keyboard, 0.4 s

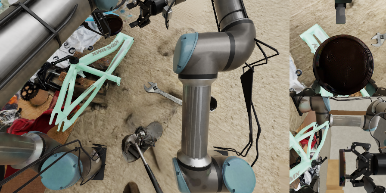R -75 452 519, -85 0 -53, 0 -100 0, 88. L -180 452 451, 0 100 0, 52 0 -85, 86. Camera 762, -1 94 33, 100 1 0

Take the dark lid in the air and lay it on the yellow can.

R> a7 r1 s5 x40 L> x10
